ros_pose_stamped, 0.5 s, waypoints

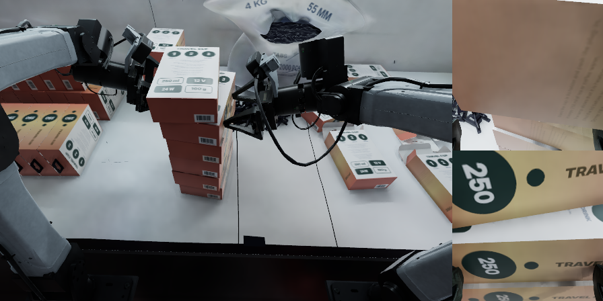R 314 4 249, 15 93 -32, 99 -17 -2, 98. L 385 155 251, 14 -94 -31, -99 -16 5, 98. Camera -77 21 552, 66 0 -75, 2 -100 2
right_pose: {position: {x: 0.3138, y: 0.0045, z: 0.2491}, orientation: {x: -0.625, y: -0.521, z: -0.438, w: 0.382}}
right_gripper: {position: 0.0982}
left_pose: {position: {x: 0.3845, y: 0.1551, z: 0.2505}, orientation: {x: 0.625, y: -0.514, z: 0.436, w: 0.394}}
left_gripper: {position: 0.0978}

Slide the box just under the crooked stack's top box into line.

right_pose: {position: {x: 0.3090, y: -0.0157, z: 0.2477}, orientation: {x: -0.648, y: -0.509, z: -0.423, w: 0.377}}
left_pose: {position: {x: 0.3864, y: 0.1745, z: 0.2519}, orientation: {x: 0.620, y: -0.522, z: 0.441, w: 0.387}}
left_gripper: {position: 0.0982}
